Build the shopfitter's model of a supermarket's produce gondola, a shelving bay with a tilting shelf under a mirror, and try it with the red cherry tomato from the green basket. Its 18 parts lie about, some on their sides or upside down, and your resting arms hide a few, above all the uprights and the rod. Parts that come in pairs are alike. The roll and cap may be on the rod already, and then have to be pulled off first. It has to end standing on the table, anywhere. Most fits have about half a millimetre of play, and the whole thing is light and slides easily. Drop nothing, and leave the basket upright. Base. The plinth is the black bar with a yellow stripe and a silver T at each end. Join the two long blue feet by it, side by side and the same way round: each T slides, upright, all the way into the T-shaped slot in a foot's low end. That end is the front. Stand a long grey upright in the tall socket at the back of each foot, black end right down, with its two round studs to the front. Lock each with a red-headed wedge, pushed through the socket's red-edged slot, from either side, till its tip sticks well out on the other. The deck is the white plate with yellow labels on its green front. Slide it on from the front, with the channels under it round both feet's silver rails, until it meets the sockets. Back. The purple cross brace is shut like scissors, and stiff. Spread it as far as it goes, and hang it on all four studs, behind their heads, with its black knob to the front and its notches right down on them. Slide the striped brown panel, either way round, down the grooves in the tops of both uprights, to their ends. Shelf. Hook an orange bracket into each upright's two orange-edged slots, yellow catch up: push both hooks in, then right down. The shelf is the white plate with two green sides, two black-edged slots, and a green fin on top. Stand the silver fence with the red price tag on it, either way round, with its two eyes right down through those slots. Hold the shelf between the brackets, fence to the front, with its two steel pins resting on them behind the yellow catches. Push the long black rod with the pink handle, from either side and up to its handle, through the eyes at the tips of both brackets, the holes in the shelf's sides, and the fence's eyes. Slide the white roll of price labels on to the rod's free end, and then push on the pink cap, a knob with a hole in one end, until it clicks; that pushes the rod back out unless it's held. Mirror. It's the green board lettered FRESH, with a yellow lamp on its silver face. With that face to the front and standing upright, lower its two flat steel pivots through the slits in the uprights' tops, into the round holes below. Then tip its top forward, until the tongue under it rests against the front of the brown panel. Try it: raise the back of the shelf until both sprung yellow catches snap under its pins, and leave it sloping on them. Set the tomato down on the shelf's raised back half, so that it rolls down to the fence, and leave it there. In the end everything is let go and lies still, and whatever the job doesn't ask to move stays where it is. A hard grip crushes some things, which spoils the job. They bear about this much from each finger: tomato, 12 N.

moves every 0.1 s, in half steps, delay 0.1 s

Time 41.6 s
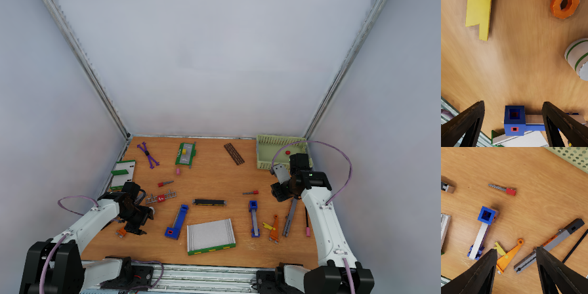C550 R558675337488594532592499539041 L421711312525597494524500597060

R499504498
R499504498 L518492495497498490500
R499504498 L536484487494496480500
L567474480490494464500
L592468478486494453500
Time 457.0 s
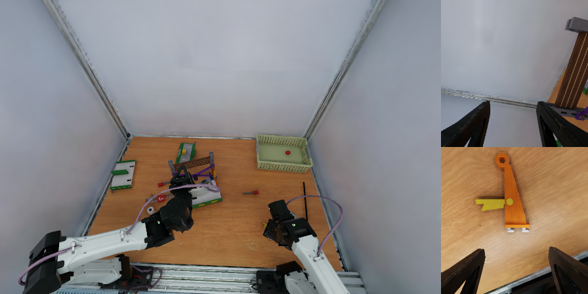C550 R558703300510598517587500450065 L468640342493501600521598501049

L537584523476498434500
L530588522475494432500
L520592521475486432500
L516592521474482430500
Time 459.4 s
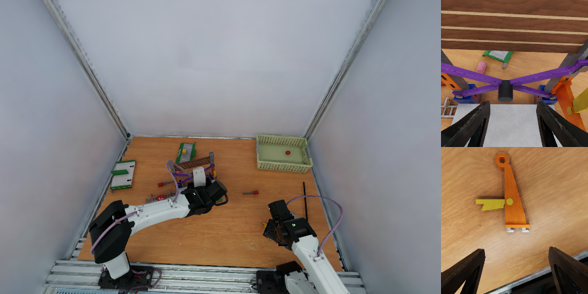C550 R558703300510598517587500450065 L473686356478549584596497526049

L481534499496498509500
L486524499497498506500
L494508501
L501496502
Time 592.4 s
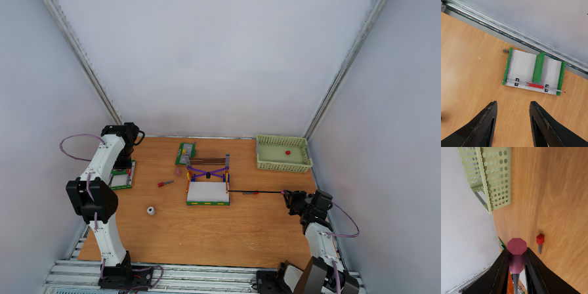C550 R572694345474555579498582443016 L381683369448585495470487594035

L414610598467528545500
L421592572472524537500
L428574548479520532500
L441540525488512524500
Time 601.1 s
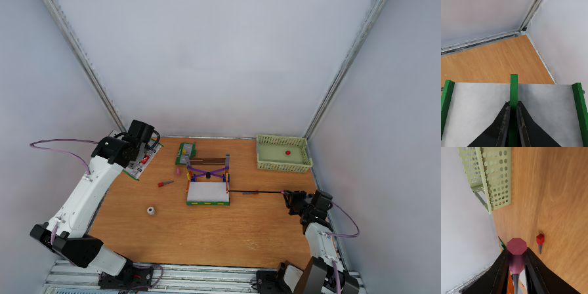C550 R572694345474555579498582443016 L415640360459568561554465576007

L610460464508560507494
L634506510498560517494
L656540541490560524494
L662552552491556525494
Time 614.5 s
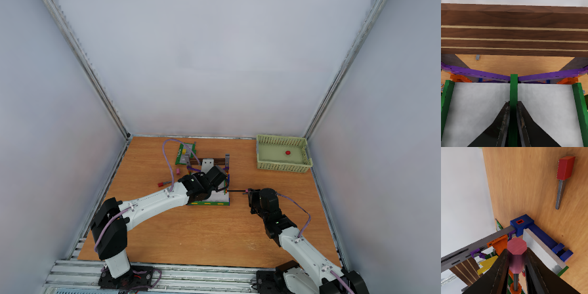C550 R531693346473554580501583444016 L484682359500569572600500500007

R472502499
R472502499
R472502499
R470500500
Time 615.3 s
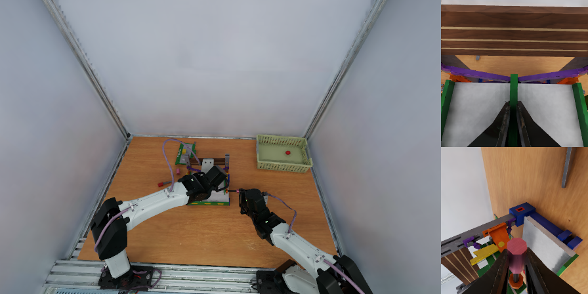C550 R519693346474555580500582443016 L484682359500569573600500500007

R464500501
R470502500
R475502500
R475502500
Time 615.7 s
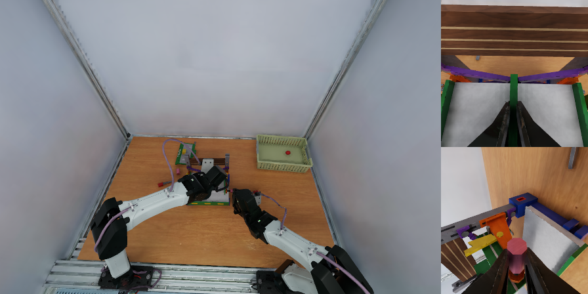C550 R513693346474555580500583443016 L484682359500569573600500500007

R478502501
R484502500
R488502499
R493502499
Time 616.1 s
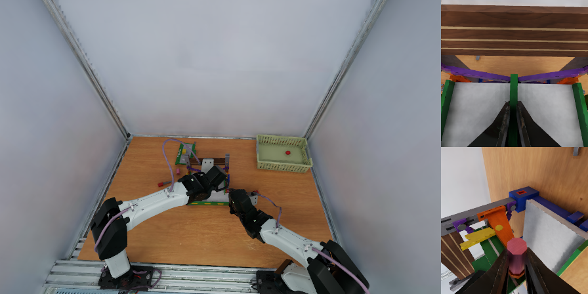C550 R511693346474554580500583444016 L484682359500569573600500500007

R490502498
R488502499
R488500499
R490502498
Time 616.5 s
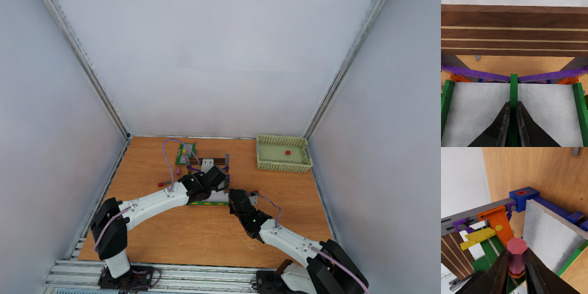C550 R510693346475554580500583444015 L484682359500569573600500500007

R493502499
R497502499
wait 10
L500494496512500501494
L500488491522500499494
L500484487534500500494
L500480484541500501494
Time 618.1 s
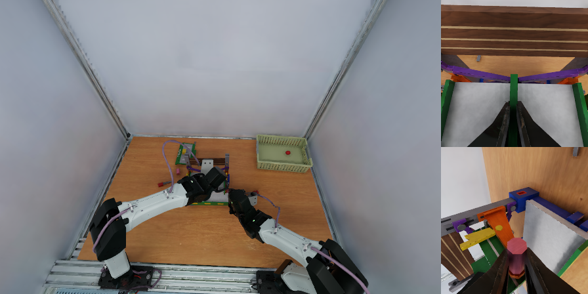C550 R510693346475554580500583444015 L483682358500565576600500500007

L502480483541500501494
L501480481541502501494
L503482480541502501494
L502482478541502501494
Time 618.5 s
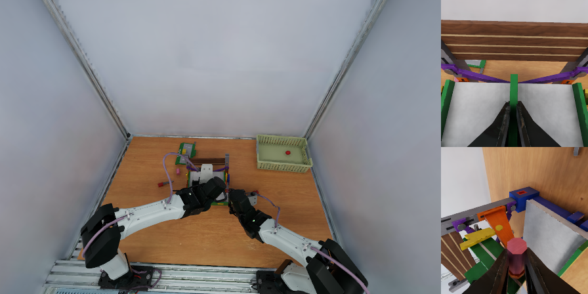C550 R510693346475554580500583444016 L483679356500549587600500500007

L502484478541502501494
L502484478539502502494
L502488483530500502494
L502490483528500501494
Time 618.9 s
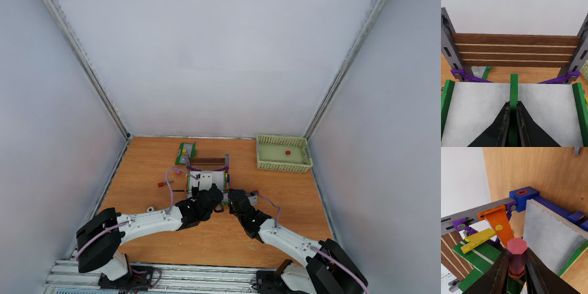C550 R510693346475554580500583444016 L483677353500529596600500500007

L503490480529502503494
L504492482526502502494
L504494486519502501494
L506496490511502503494
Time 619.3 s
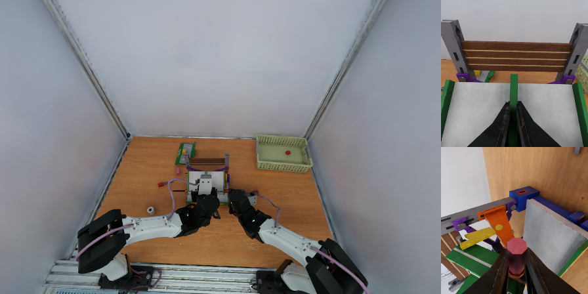C550 R510693346475554580500583444016 L483676352500520598600500500007

L505498493505502502494
L505498493
L505502497498502501494
L505502502491502500494
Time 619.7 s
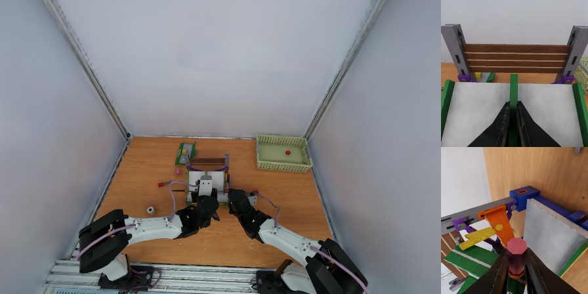C550 R510693346475554580500583444016 L483676351500517598600500500007

L505504504487502500494
L504504507482502501494
L503504505485502501494
L502502504487502500494
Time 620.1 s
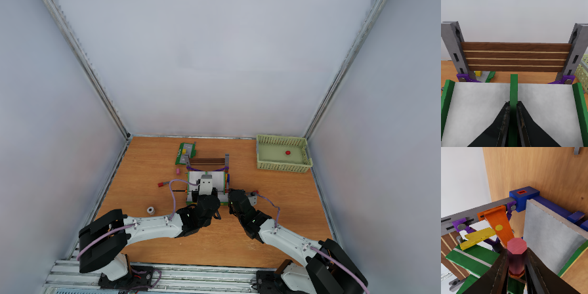C550 R510693346475554580500583444016 L483676352499521598600500501007

L503502501491502500494
L503500501494502501494
L502500499494502501494
L502500499496502500526
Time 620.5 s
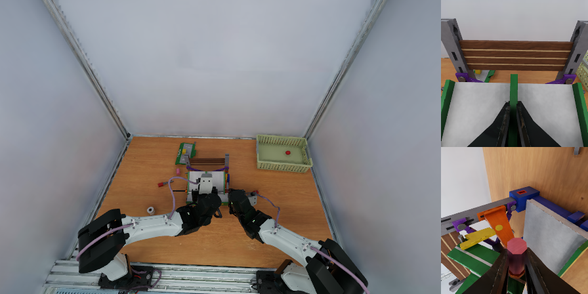C550 R510693346475554580500583444016 L483677352499523597600500501007

L502500499497502499526
L500498500500502500523
L494488506504496495500
L490484507506494494500
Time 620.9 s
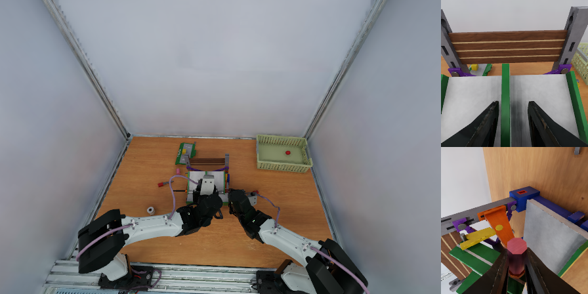C550 R510693346475554580500583444016 L485679351503527596600503496032

L490484507506494494500
L492484506506494494500
L494484506506494494500
L493486504506494494500
L495490503505496497500
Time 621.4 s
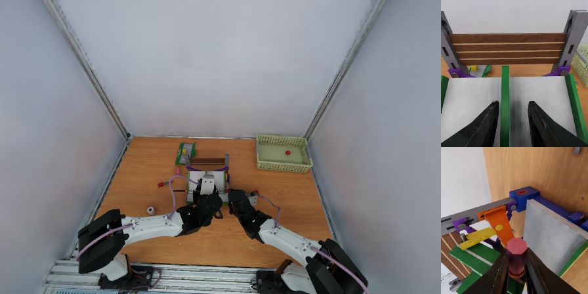C550 R510693346475554580500583444016 L485678351502526597600502497032

L495494503
L496498500
L496502500
L497506499
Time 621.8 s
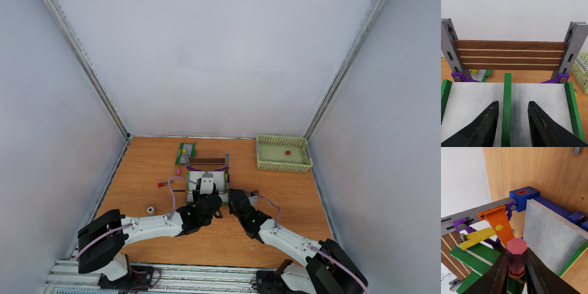C550 R510693346475554580500583444016 L485676352501523597600499499032

L497508499
L497508499
L497508499
L497508499
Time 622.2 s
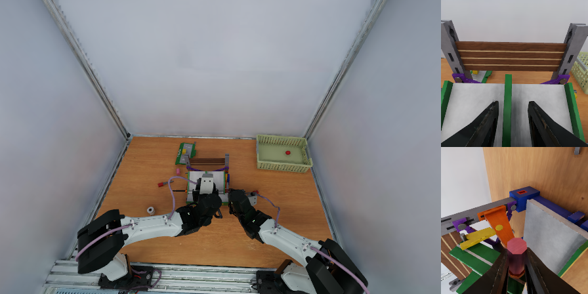C550 R510693346475554580500583444016 L484676352501523597600500499032

L497508499
L500506500
hold
hold
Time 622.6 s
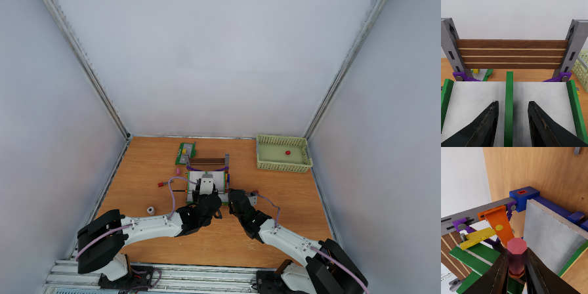C550 R510693346475554580500583444016 L484677351501524597600500499032

hold
L502498490
L500496479
L500492462
L498488449
L499488444
L498492449
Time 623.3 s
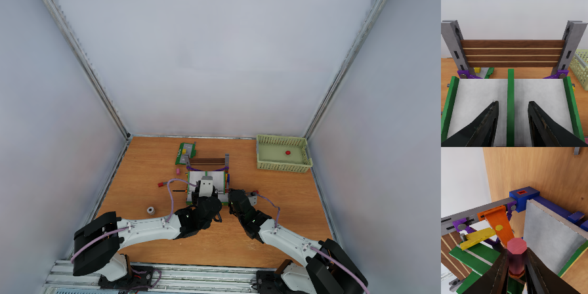C550 R510693346475554580500583444016 L484675348502524597600501498032

L498490467497498495500
L498484479496500488500
L505458484494504472524
L514430484493510454524
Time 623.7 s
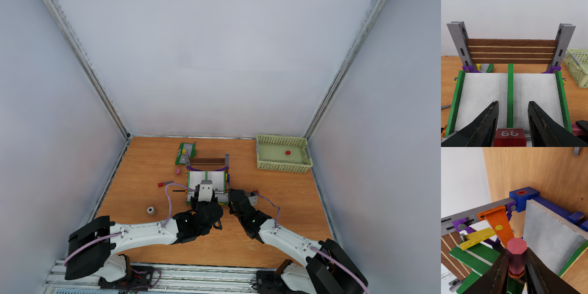C550 R510693346475554580500583444016 L484673343502524597600499498036

L522394477489520433516
L529368473486526419500
L515368476485528429500
L497384481484528445500
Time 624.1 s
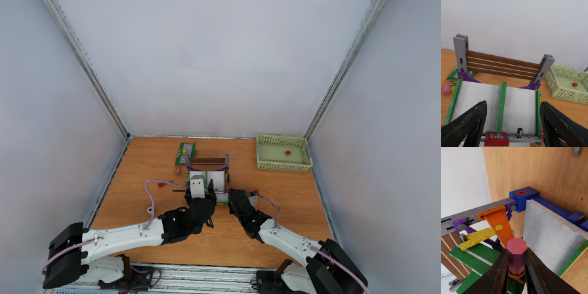C550 R510693346475554580500583444016 L484658340516524596595470492055

L460444510489522497500
L430494535495516541500
L411528550498512576500
L400548551498514598500
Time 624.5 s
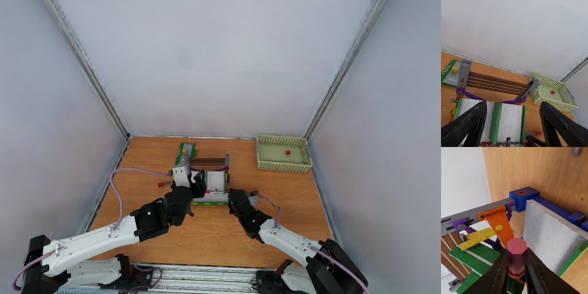C550 R510693346475554580500583444016 L475645343523524594592462488055

L394560539493518610500
L390562532491520614500
L387560522488524613500
L386560516483526613500
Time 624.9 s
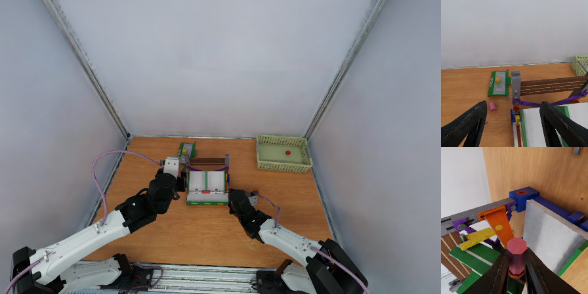C550 R510693346475554580500583444016 L455651351509534594599508488055

L383560506478528612500
L385560498474530609500
L385562489469534607500
L385564480464536606500
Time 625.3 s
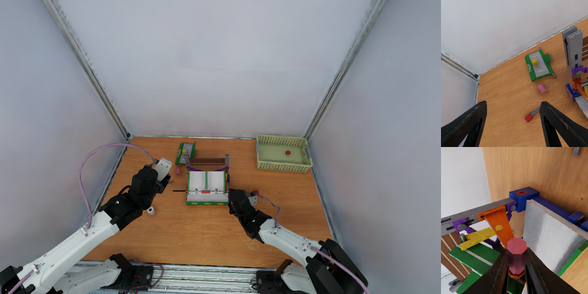C550 R510693346475554580500583444016 L431659353492544589578558478055

L389566471458542604500
L393566462454544600500
L402570453449548595500
L410570446446550590500
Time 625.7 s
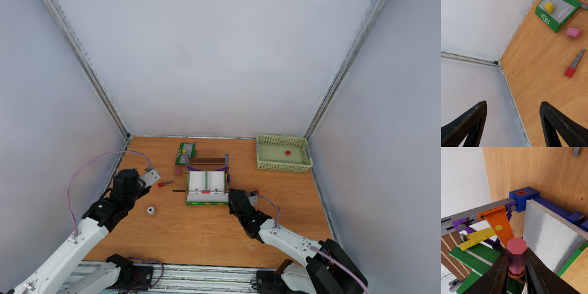C550 R510693346475554580500583444016 L412665349480553583546580460055

L446584450437554577500
L475598454429556567500
L533620464417558553500
L566640467410554544500
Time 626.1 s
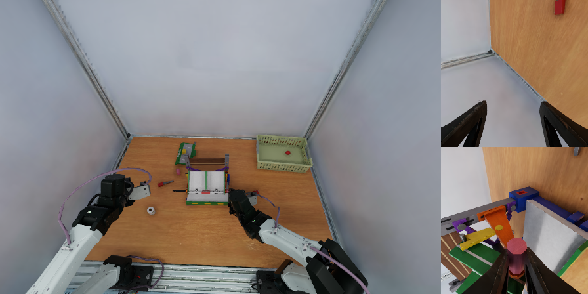C550 R510693346475554580500583444016 L401675341473566570501573432055

L585644459405548542500
L587624451410544544500
L566590446426536549500
L552568445437534552500
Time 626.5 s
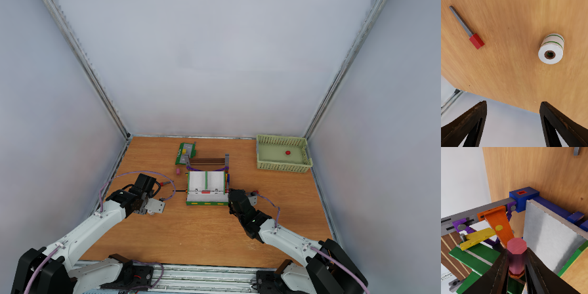C550 R510693346475554580500583444016 L416699336470588538468529410055

L528558455453524543500
L507554467466516534500
L491536480482506521500
L487526489491502514500
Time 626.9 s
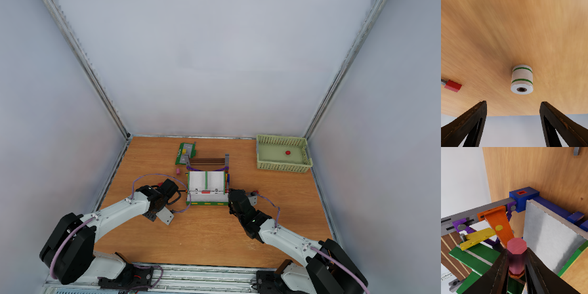C550 R510693346475554580500583444016 L421708331460588527454506411055

L490520490494500510500
L493516490493500508500
L495512491494500506500
L497510490494500506500
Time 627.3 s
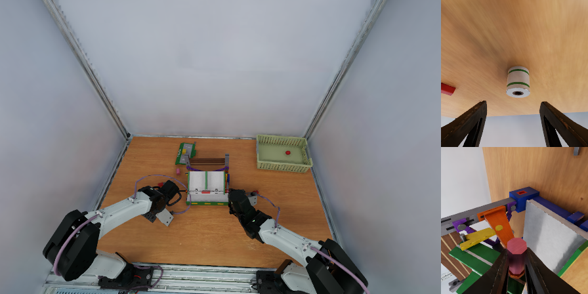C550 R510693346475554580500583444016 L419709331458587526454504411055

L497508490494502506500
L496508488494500506500
L494508489494500506500
L495506491496500505500
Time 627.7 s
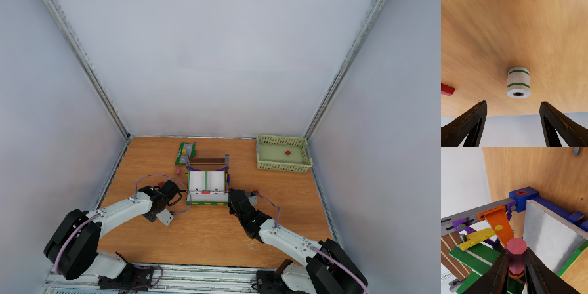C550 R510693346475554580500583444016 L419710331457587525454503411055

L496504493
L499502494
L500500496
hold
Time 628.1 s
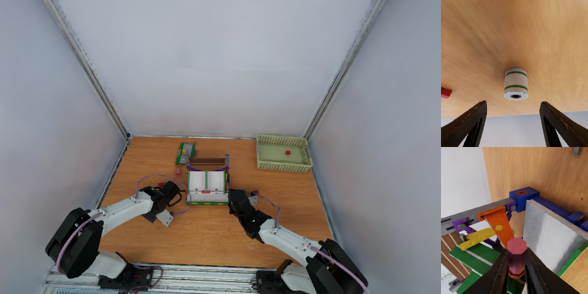C550 R510693346475554580500583444016 L419711331456586524454501411055

hold
hold
hold
hold
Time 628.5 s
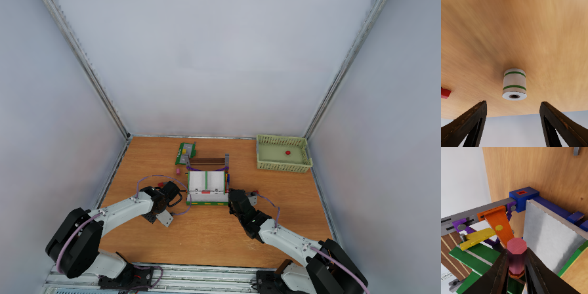C550 R510693346475554580500583444016 L419711330456586524454501411055

hold
L493512504
L488524507
L485530510500502500500
L491522514
L493516520
L495514521505504497500
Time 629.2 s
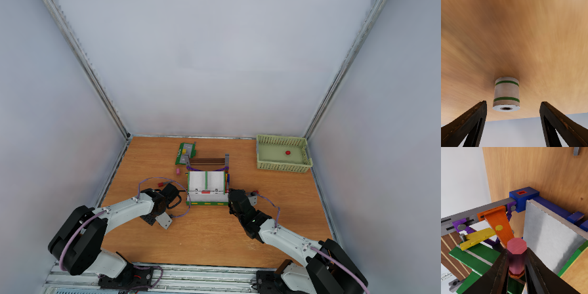C550 R510693346475554580500583444016 L417714329455586522453498412055

L493516520
L491518516
L492516518
L490516519
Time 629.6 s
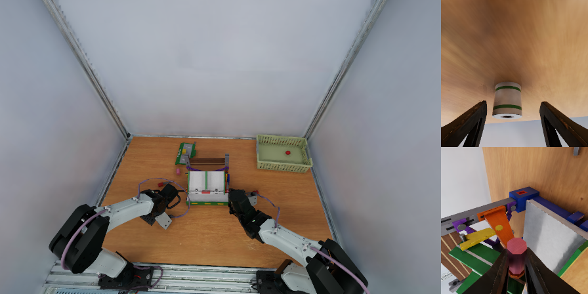C550 R510693346475554580500583444015 L416717330455586523453498412055

L494512519
L495506516
L499502514
L498500513
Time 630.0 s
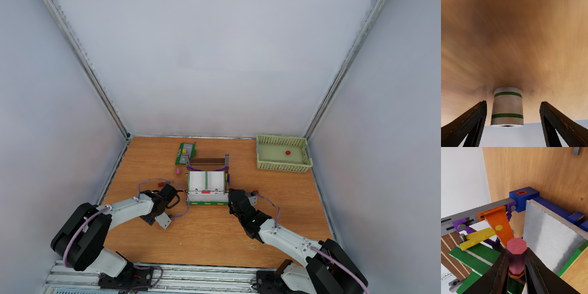C550 R510693346475554580500583444015 L415719331455586523452499412055

L497500511
L497500511
L498500508
L501498506
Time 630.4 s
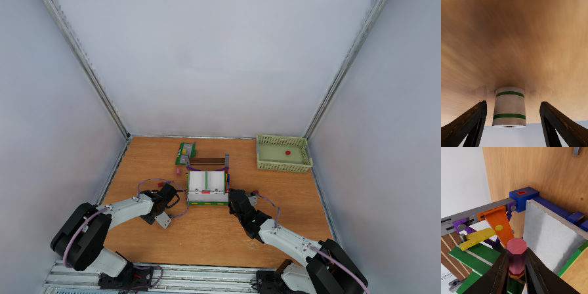C550 R510693346475554580500583444015 L415719331455586524452499412055

L502498504
hold
hold
hold
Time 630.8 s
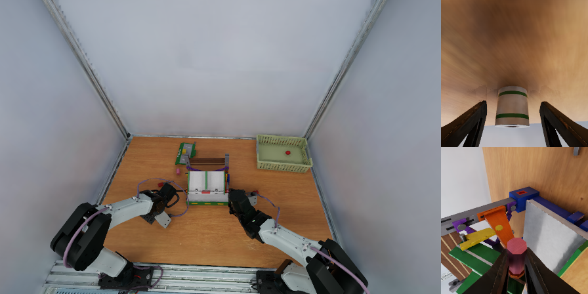C550 R510693346475554580500583444015 L415719332456586524452500412055

L500498500500500500460
L500498500500500500460
L500498500500500500460
L500500500500500500472
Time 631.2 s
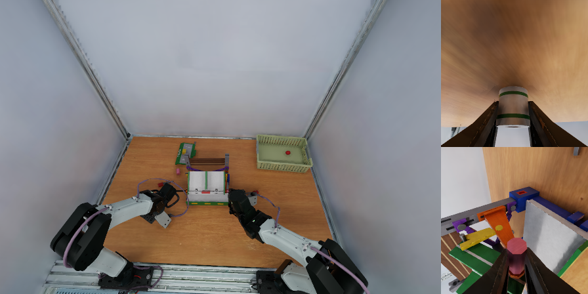C550 R510693346475554580500583444015 L415719332456586524452500412029

L500498500500500500472
L500500500500500500472
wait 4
L501486502
L501474502
L501454502
L502436504
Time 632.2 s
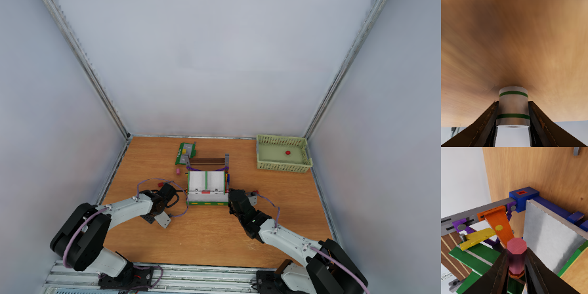C550 R510693346475554580500583444015 L415718331455586524452499412029

L503432505
L501438502
L496448493494492494490
L496450488492486486490
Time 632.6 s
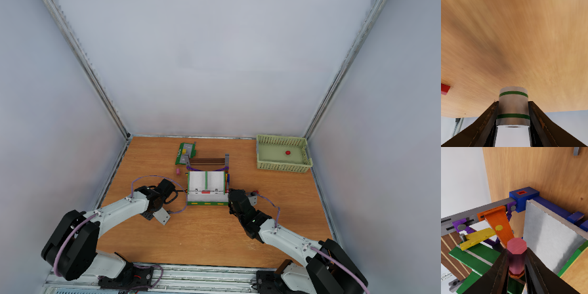C550 R510693346475554580500583444015 L415710333457586526452502412029

L499440482483474468490
L506434474475466454490
L522444473458468439490
L536464469446474429490
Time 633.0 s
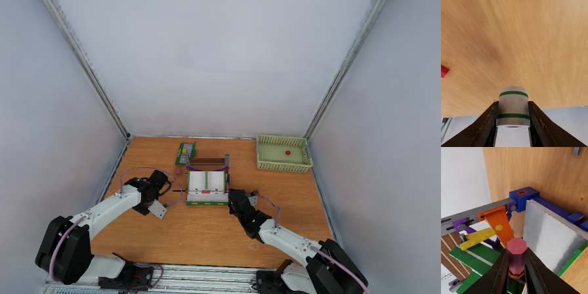C550 R510693346475554580500583444015 L413701333465592517463503407029

L549474474440484417490
L559478480438490410490
L564464493450492402490
L567446507460490396490
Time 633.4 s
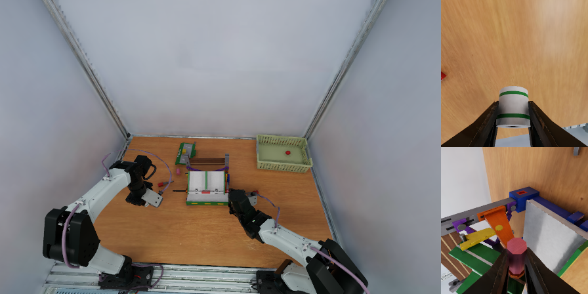C550 R510693346475554580500583444015 L414697334496600492476491403029

L561430522474484392490
L559418534482480390490
L567436537482472394490
L579456537479466398490
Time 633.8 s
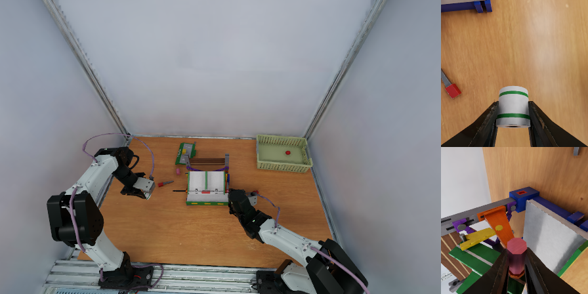C550 R510693346475554580500583444015 L417691340539591483482490402029

L596486526471464409490
L601504523466460419490
L596504514468466436490
L590502515473470449490
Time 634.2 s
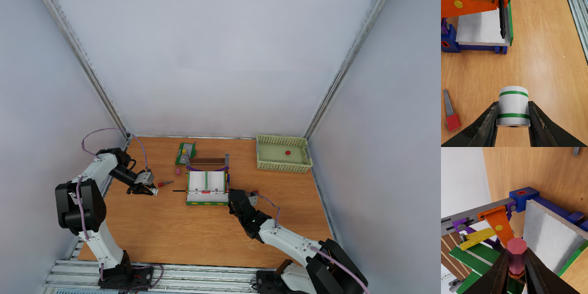C550 R510693346475554580500583444015 L425692343570569481492482402029

L575490517485478463490
L567484514489484472490
L547482511492488477490
L534482509492488481490
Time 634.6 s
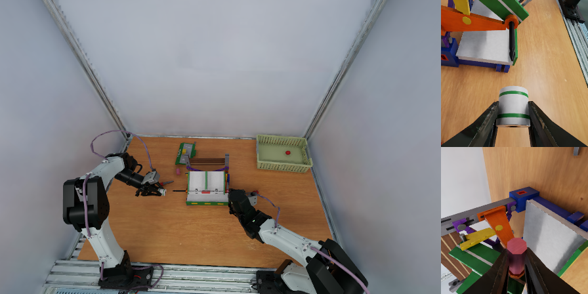C550 R510693346475554580500583444015 L433694344579559483497476403029

L526482506493490483490
L524482503493492483490
L524480503494494485490
L523480501494494485490
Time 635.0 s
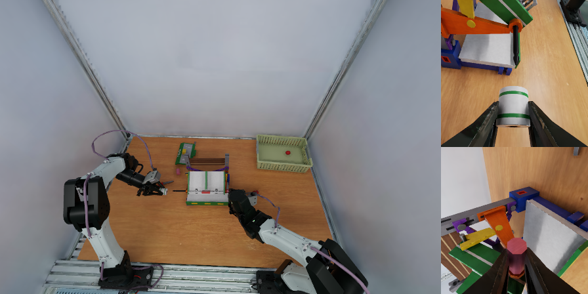C550 R510693346475554580500583444015 L434694345580558484498476403029

L522482502494494485490
L516486500496496488490
L511490499495496491490
L505494497497498495490
